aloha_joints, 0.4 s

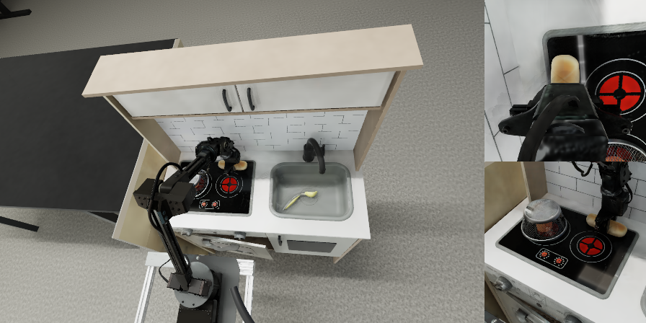R joints -8 25 12 4 45 85, 369 -48 24, 12 -1 -99, -99 11 -12, 30. Camera -10 -252 766, 45 20 -87, 7 -98 -19
[-0.132, 0.436, 0.214, 0.077, 0.779, 1.477, 0.53]

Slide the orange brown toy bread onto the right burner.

[-0.136, 0.344, 0.303, 0.076, 0.787, 1.475, 0.26]
